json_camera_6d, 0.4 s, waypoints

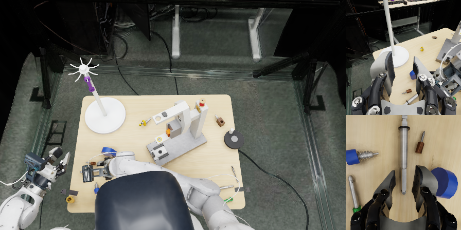R -319 248 1213, -58 22 78, -11 -98 19, 29. L -409 140 1011, 46 -77 45, 89 42 -19, 32. Camera 1255, 2 -44 -90
{"right": {"position": [-0.319, 0.248, 1.213], "rotation": [-0.804, -0.024, -0.594, -0.111, -0.975, 0.191], "gripper": 0.029}, "left": {"position": [-0.409, 0.140, 1.011], "rotation": [0.046, -0.483, -0.874, 0.889, 0.419, -0.185], "gripper": 0.032}}

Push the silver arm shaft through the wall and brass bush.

{"right": {"position": [-0.343, 0.258, 1.247], "rotation": [-0.806, -0.038, -0.591, -0.102, -0.974, 0.202], "gripper": 0.029}, "left": {"position": [-0.409, 0.140, 1.011], "rotation": [0.044, -0.482, -0.875, 0.889, 0.419, -0.186], "gripper": 0.032}}
